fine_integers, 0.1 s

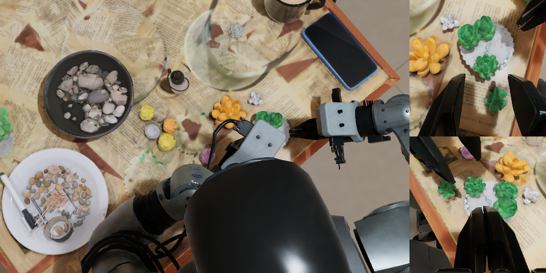R 173 -138 60, 19 83 -53, 97 -23 -1, 0. L 166 -67 57, 36 -49 -80, -80 -61 1, 41. Camera 88 49 913, 15 -5 -99, -31 -95 0
17309,-13791,5967,-18213,-14308,-10032,0,16553,-6726,5709,24481,-12082,8218,4054

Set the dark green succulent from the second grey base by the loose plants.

17305,-13794,5961,-18211,-14290,-10031,0,16584,-6887,5849,24416,-12106,8264,3946
